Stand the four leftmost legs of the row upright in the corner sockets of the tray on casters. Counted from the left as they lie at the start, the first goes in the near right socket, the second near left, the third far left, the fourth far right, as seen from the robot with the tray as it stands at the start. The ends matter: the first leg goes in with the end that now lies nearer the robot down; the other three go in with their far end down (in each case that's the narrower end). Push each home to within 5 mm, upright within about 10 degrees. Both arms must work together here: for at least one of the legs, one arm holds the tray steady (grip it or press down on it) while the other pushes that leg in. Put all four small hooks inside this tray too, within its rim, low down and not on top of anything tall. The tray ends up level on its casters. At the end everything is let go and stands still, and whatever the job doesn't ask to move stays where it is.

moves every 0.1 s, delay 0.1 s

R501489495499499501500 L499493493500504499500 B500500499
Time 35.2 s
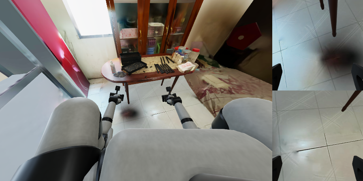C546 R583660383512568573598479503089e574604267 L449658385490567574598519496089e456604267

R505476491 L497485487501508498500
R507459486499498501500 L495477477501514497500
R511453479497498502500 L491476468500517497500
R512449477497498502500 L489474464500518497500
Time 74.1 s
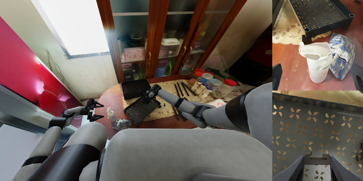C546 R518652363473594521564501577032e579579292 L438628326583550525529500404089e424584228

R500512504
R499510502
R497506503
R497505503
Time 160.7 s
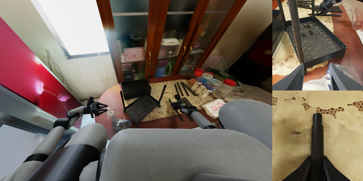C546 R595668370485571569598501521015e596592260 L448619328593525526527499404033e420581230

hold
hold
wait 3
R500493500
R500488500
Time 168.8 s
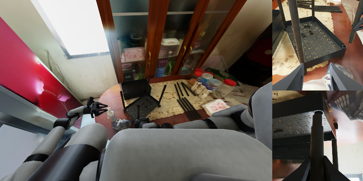C546 R502634312472571564408500461015e600563281 L448619328593525526527499404033e420581230

R497504503
R497504503e493493512
R496504503e491491514
R497505505
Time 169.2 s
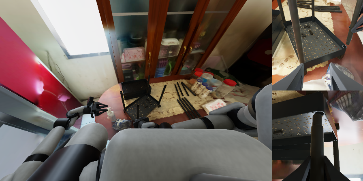C546 R502636313473572564408500461015e599562283 L448619328593525526527499404033e420581230

R496502505
R496503501
R496502502e493494509
R497503503e492492511
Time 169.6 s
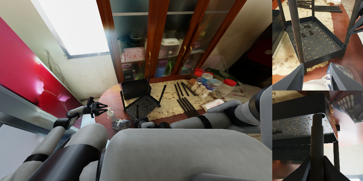C546 R502638315473571565408501461015e597561286 L448619328593525526527499404033e420581230

R500500500500500500490
R500500500
hold
hold
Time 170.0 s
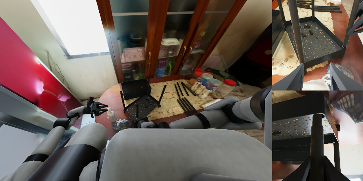C546 R501638315473571565408500461015e595560288 L448619328593525526527499404033e420581230

hold
R498500499499499500490
R497501499499498500490
R497502499
R498504499
R499506500e493496507
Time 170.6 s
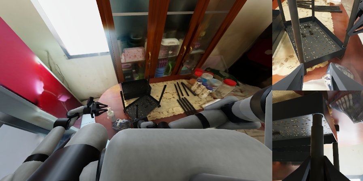C546 R501638315473571565408500461015e595560289 L448619328593525526527499404033e420581230

R499507500e492495508
R499506501
R498504501
R498504499
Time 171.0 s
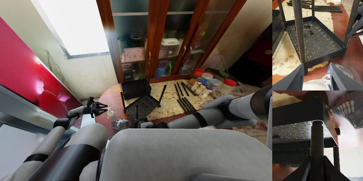C546 R501641316473572564408501461015e593560290 L448619328593525526527499404033e420581230

R498503499
R499503499e495497505
R499503499e494496506
R499504499
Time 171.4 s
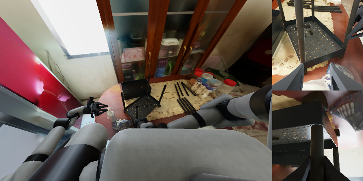C546 R501642315473571564408500461015e592560291 L448619328593525526527499404033e420581230

R500500500
R500500500
hold
hold
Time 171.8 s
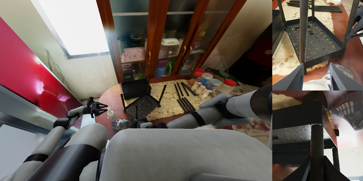C546 R500643316472571565408500461015e591559292 L448619328593525526527499404033e420581230

hold
R500500499500500500524
R500500499500500500524
R504496489500500500520
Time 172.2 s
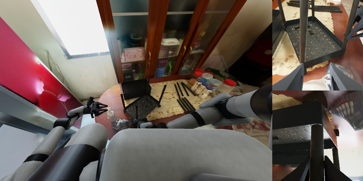C546 R500643316472571564408500461026e591559292 L448619328593525526527499404033e420581230

R508494481
R509491480
R506493493e502492501
R505493495e500493502
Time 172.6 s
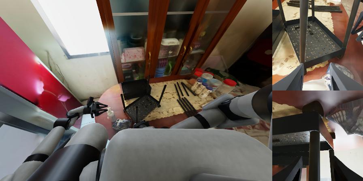C546 R502642309472572563409500460037e593558291 L448619328593525526527499404033e420581230

R504494494
R504494492
R503494493
R504494495
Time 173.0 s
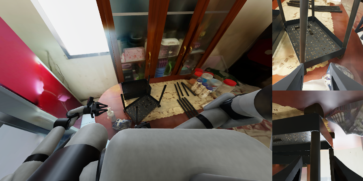C546 R504641306472572563409500460037e593556291 L448619328593525526527499404033e420581230

R504494495
R503494495
R504495495
R502496498
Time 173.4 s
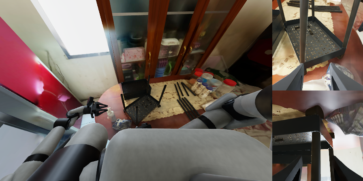C546 R505640303472572563409500460037e594556290 L448619328593525526527499404033e420581230

R501497500
R501497502
R501497502
R501497502
R500497501
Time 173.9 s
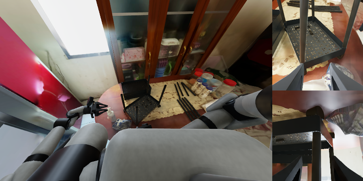C546 R506639303472572564408500460037e594556290 L448619328593525526527499404033e420581230

R500497500
R500498500
hold
hold
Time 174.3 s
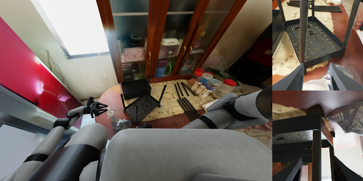C546 R505639303472572564408500460037e594556290 L448619328593525526527499404033e420581230

hold
hold
hold
hold
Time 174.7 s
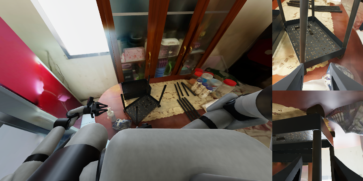C546 R506639303472572564408500460037e594556290 L448619328593525526527499404033e420581230

hold
hold
hold
hold
